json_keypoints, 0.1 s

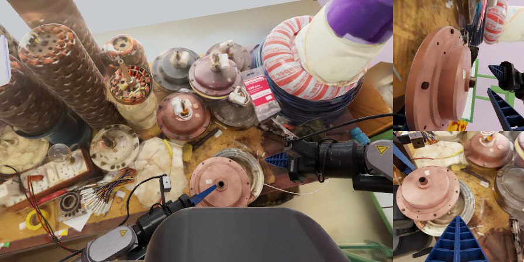R 316 -215 146, 18 68 -71, 97 -26 0, 0. L 229 -34 76, 54 -80 -26, 14 -22 96, 98. Camera 136 5 808, 38 0 -92, 0 -100 0
{"right": {"points": [293.9, -297.3, 230.6, 306.1, -212.7, 145.8, 325.5, -217.9, 145.8]}, "left": {"points": [164.4, 62.1, 107.3, 237.5, -47.0, 132.8, 220.7, -20.7, 18.6]}}

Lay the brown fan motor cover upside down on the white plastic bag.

{"right": {"points": [293.9, -297.4, 230.7, 306.1, -212.8, 145.8, 325.4, -218.0, 145.8]}, "left": {"points": [154.5, 64.0, 104.3, 230.3, -39.1, 129.8, 217.3, -22.7, 29.6]}}
